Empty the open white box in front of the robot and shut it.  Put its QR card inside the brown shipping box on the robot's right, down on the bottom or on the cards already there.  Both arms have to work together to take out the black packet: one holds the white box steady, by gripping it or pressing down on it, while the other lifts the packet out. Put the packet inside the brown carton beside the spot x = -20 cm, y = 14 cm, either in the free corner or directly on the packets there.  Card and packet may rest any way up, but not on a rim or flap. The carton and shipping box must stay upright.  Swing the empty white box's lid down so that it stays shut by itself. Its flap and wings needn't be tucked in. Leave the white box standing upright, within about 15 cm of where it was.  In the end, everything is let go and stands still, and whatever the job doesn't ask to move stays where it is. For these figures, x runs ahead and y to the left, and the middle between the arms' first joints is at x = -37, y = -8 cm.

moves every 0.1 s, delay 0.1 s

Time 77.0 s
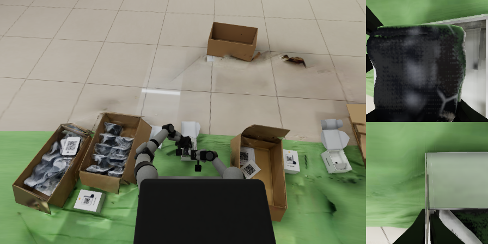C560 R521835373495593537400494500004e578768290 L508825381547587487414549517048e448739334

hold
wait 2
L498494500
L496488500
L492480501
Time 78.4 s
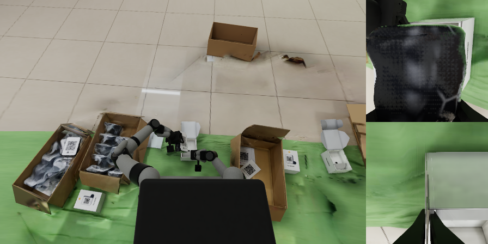C560 R521835373495593537400494500004e578768290 L492800380550586495414551505048e423721325

L450480498503480500490e463476462
L452481499504480499490
L451482498503480499490
L452482497503480498490
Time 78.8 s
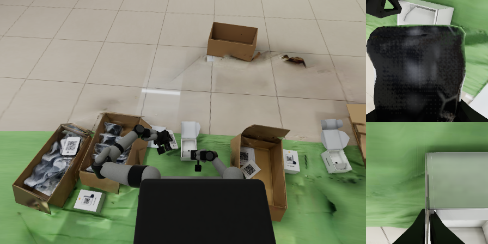C560 R521835373495593537400494500004e578768290 L473791379550586512416552484048e409710311

L453482496504480498490
L452483497504480498490
L451484496504480499490
L450486496504481499490
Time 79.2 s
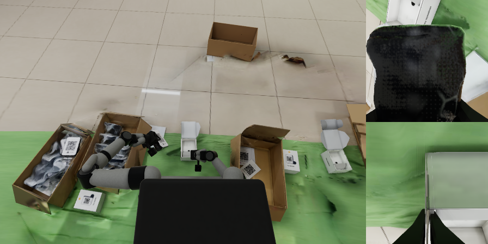C560 R521835373495593537400494500004e578768290 L455785377547583528424555465048e404698298

L451487495504481498490
L449490495504480498490
L450492493504481499490
L449494493504481499490
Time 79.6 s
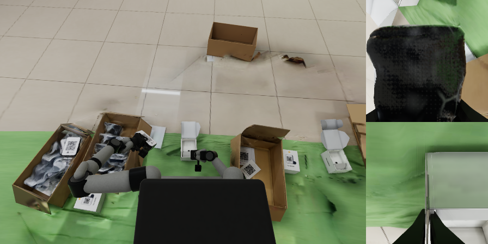C560 R521835373495593537400494500004e578768290 L436781375540581543437558449048e403689289

L448495492504480499490
L447497491504480499490
L443497491504480500490
L444497491504480500490
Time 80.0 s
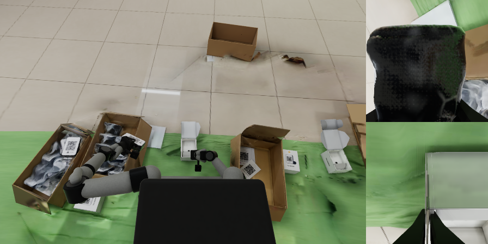C560 R521835373495593537400494500004e578768290 L418779371530578555454563437048e403683283

L444496490504480499490
L444499490504480499490
L442501490503480500490
L448517491503484501490
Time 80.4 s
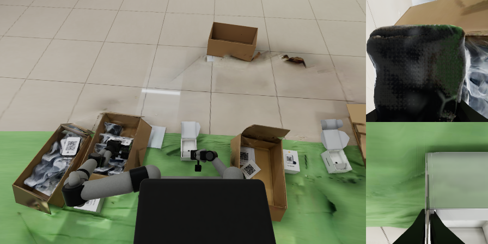C560 R521835373495593537400494500004e578768290 L397779368516574565475567430048e404682281

L453530492503487501490
L471538495501493500490
L489535500
L494522506
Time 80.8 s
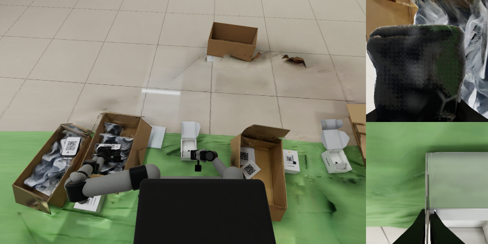C560 R521835373495593537400494500004e578768290 L381790364506574567486567427048e402689285

L493516504
L495512501
L495507502
L497502503
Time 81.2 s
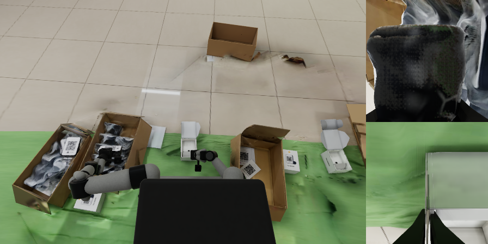C560 R521835373495593537400494500004e578768290 L380797364506574567486567427048e401695288

L498499504
L497498502
L496497502
L496497502
L497497503
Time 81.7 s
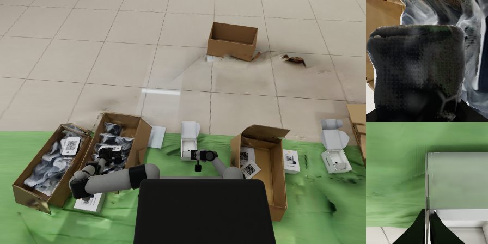C560 R521835373495593537400494500004e578768290 L380798365506573568486568428048e401696289

L497498502
L498499501
hold
hold
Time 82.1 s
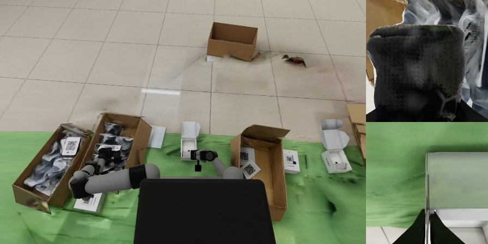C560 R521835373495593537400494500004e578768290 L379797365506573568486568428048e401696289

hold
L500502500
L500504500
L500506500
L500505500
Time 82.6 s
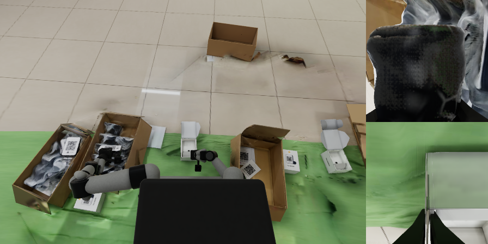C560 R521835373495593537400494500004e578768290 L380798365506573568485568428048e401697289

L499505500
L499505500
L499505500
L500505500
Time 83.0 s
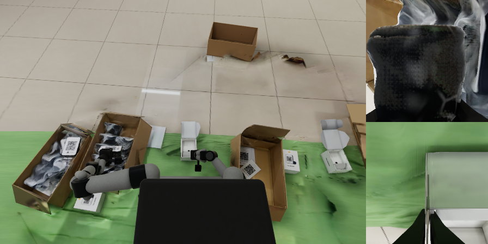C560 R521835373495593537400494500004e578768290 L380800365507573568486568428048e401698290

L499504500
L499504501
L498505501
L498505500
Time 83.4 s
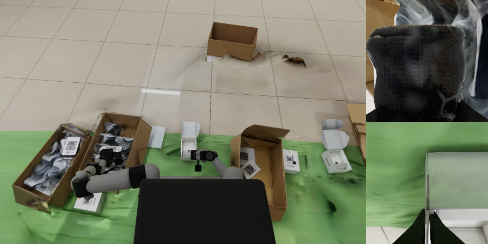C560 R521835373495593537400494500004e578768290 L380802365507573568486568428048e401700290

L498505499
L499505500
L499505501
L499505501
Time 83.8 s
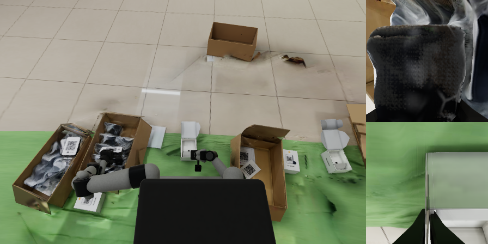C560 R521835373495593537400494500004e578768290 L380804365507573568486568428048e401701291

L498505500
L498505500
L498505500
L498506500
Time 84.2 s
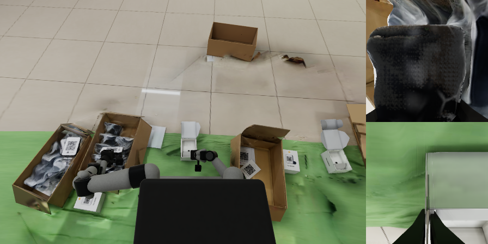C560 R521835373495593537400494500004e578768290 L380805366507572569486569429048e401703291

L499506499
L500508497e497506496
L500510497e497506496
L501514490496499500490
